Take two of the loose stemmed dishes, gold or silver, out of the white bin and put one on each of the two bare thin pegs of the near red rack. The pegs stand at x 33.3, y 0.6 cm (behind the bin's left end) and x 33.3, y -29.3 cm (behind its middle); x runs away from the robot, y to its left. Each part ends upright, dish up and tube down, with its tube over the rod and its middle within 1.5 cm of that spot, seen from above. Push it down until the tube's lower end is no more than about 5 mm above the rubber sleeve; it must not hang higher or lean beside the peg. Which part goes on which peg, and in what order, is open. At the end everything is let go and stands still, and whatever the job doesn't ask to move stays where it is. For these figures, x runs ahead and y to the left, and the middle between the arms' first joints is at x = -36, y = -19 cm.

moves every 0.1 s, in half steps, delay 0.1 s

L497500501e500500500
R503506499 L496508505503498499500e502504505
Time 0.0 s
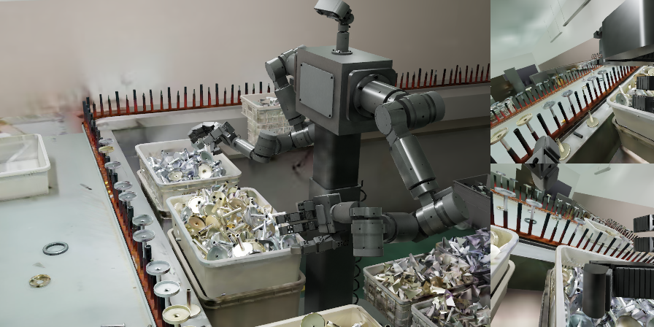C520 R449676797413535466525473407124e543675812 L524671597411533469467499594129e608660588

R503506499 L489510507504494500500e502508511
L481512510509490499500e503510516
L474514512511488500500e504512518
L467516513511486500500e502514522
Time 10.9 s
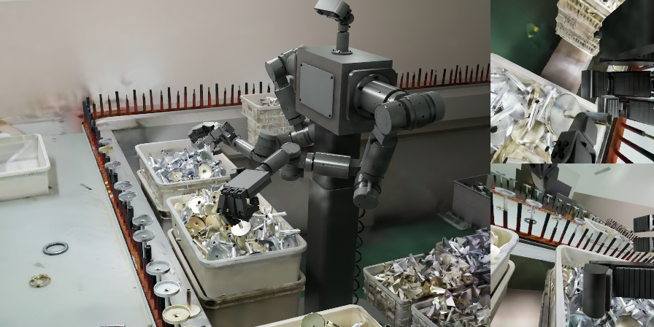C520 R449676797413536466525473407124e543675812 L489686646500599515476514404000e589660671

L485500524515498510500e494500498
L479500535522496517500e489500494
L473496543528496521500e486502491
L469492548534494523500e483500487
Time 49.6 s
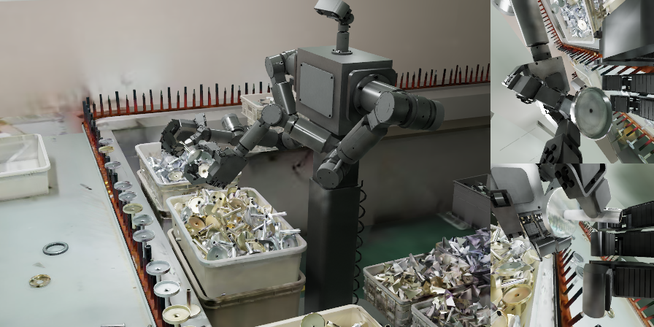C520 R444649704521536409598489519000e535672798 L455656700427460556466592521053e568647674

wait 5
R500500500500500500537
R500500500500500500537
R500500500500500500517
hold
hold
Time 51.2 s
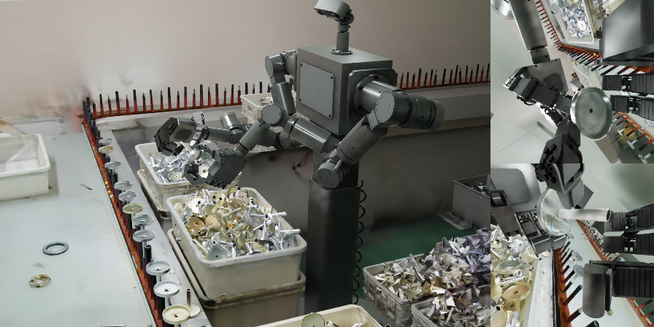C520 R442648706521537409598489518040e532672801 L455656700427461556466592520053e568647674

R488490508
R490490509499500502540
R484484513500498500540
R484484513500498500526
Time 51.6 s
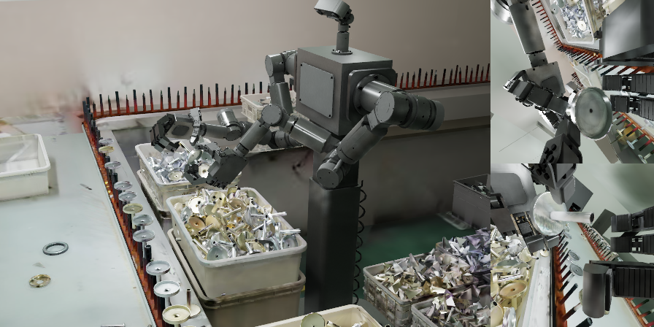C520 R439645708522537410598489519077e527672804 L455656700427461556466592520053e568647674

R491492507500500500513
R497498501500500500505
hold
hold
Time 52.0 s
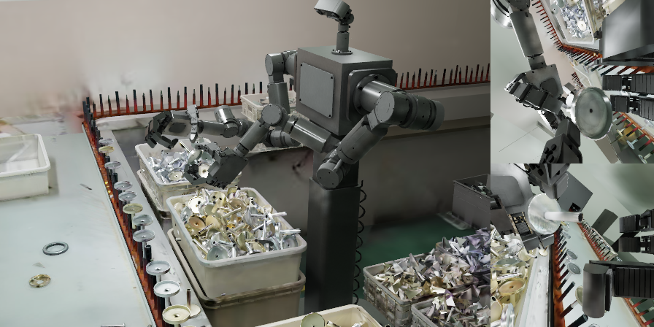C520 R438644709521537409598489519089e524672806 L455656700427461556466592520053e568647674

hold
L496502499497500501500e499502497
L488502491485506505500e496506488
L479504482470514512500e492512476
L470508472457520518500e490518464
L463514461444524520500e485520454
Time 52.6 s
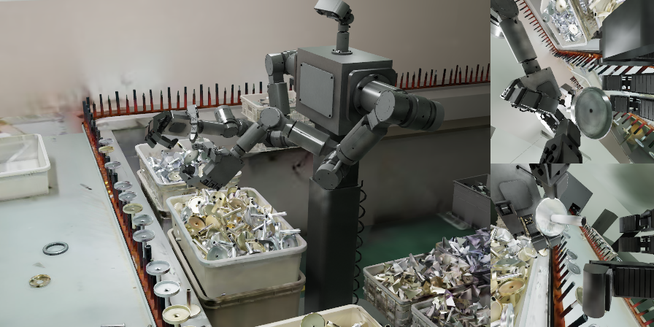C520 R437644709522537409598489519089e524672806 L451656698434466567461592509053e566648670

L459516450433528520500e480520444
L457520439425532519500e478518432
L454526428415532517500e477516425
L456530413407532514500e476510421
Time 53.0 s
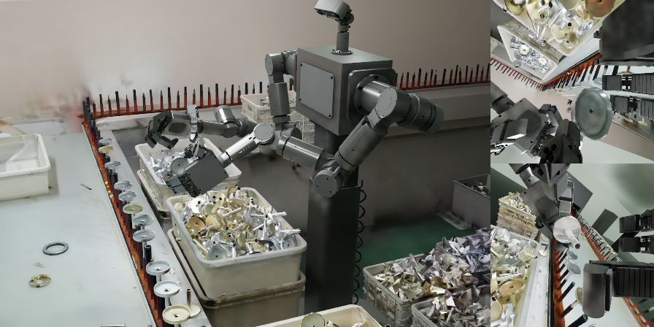C520 R437644709522537409598489519089e524672806 L441661684459509591444576467053e562652655

L457530399404532511500e476504414
L458530384404530507500e477498413
L463528371403528502500e481492414
L469522365406524499500e484486417
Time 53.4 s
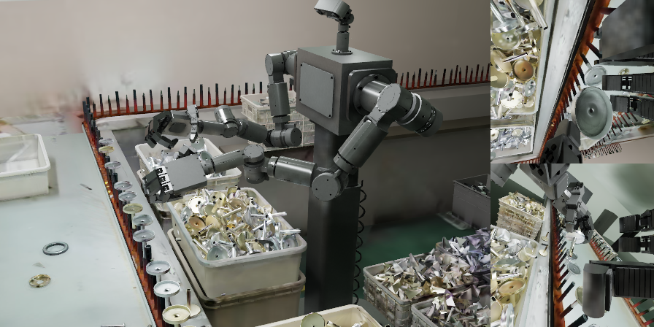C520 R437644709522537409598489519089e524672806 L433668660478571567428535439053e557652637

L474516362412518497500e486482422
L479508366421516494500e489480432
L485502379433512492500e492480441
L489498398447508493500e495482451
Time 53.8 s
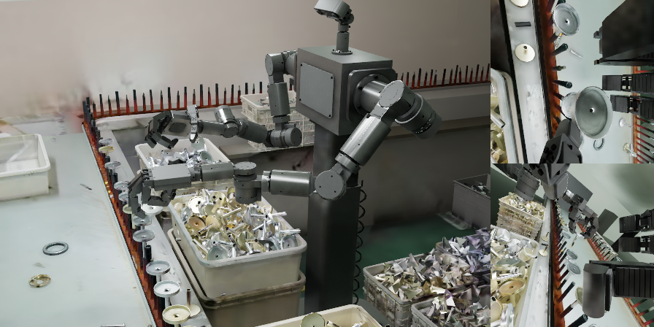C520 R437644709522537409598489519089e524672806 L429671635486597521422503438053e555649624

L494496423462506494500e499486463
L497496456477504498500e499492478
L499498485492502499500e501498492
hold
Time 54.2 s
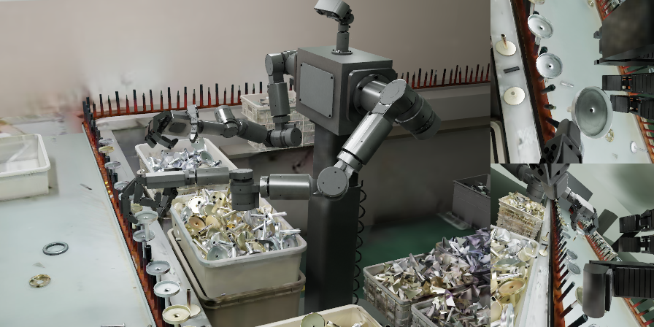C520 R437644709522537409598489519089e524672806 L427670621490599497419490442053e554646617

hold
hold
hold
L502512501
L504522501
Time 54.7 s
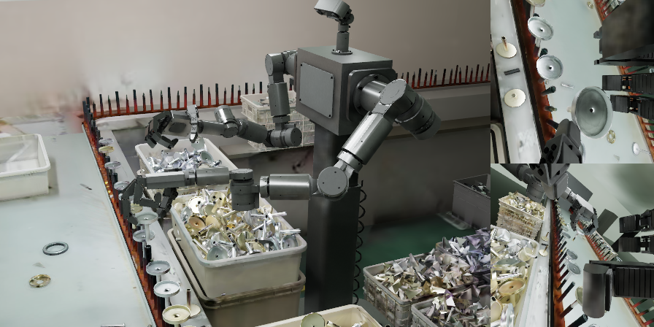C520 R437644709522537409598489519089e524672806 L427670621490599497419490442053e554646617

L504522500
L503520499
L503518499
L503516499
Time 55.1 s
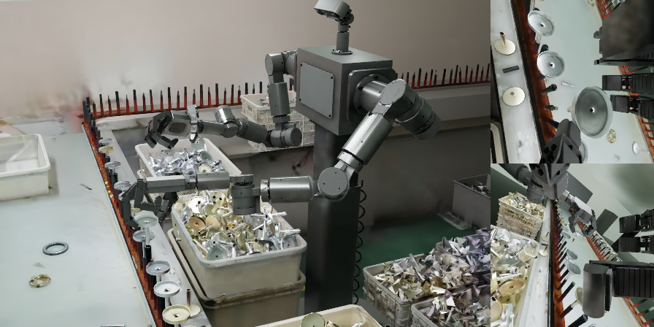C520 R437644709522537409598489519089e524672806 L428674621489599497419489442053e555647617

L503512499
L503510499
L502512501
L502512501
